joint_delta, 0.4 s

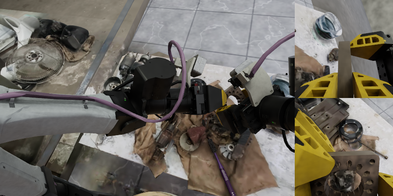R joints 25 88 57 -18 -21 -21, 338 -84 142, 41 59 -70, 82 -57 -1, 69. L joints -40 101 51 30 20 -53, 336 -50 152, 45 -83 -32, -30 -48 82, 16. Camera 95 -23 561, 42 30 -86, 33 -93 -16

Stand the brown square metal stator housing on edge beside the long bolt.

R500498500501500499519 L500499497499501509484
